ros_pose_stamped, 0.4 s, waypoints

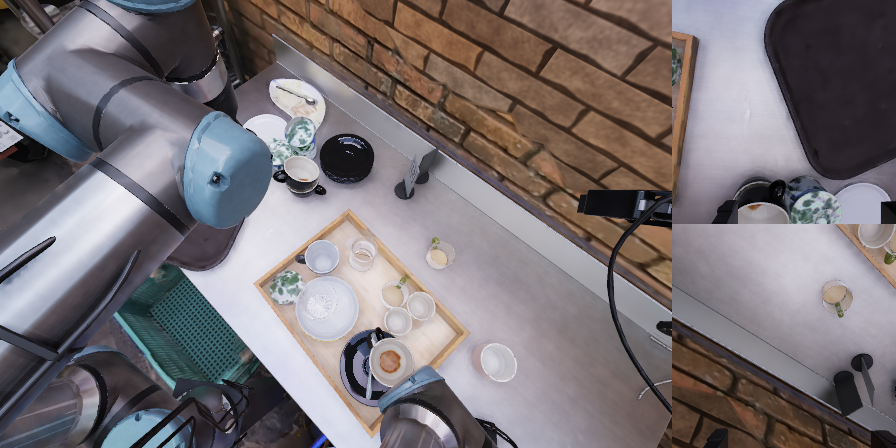R 379 -323 423, 49 -1 -87, 0 100 -1, 87. L 484 227 318, 18 10 -98, 51 84 18, 88. Camera 165 3 766, 39 5 -92, 13 -99 0
right_pose: {position: {x: 0.3790, y: -0.3230, z: 0.4226}, orientation: {x: 0.002, y: 0.968, z: -0.003, w: 0.251}}
right_gripper: {position: 0.0874}
left_pose: {position: {x: 0.4837, y: 0.2272, z: 0.3180}, orientation: {x: 0.270, y: 0.957, z: 0.072, w: 0.073}}
left_gripper: {position: 0.0876}

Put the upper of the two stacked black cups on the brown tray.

left_pose: {position: {x: 0.5525, y: 0.1331, z: 0.1710}, orientation: {x: 0.516, y: 0.843, z: 0.100, w: -0.111}}
